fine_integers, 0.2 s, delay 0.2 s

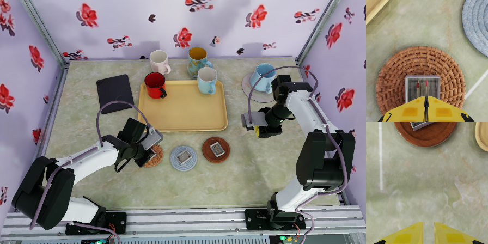R 282 -271 120, -2 26 -96, 100 9 0, 9. L 244 138 41, 30 -32 -90, -74 -67 -1, 1. Camera -158 16 955, 51 -1 -86, -2 -100 0
28212,-27060,11966,-19792,-21636,-2701,919,24429,13767,4109,26453,-11858,6234,60

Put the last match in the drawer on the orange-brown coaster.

28194,-27071,11974,-19802,-21638,-2710,900,23964,14121,3119,26636,-11789,5789,0
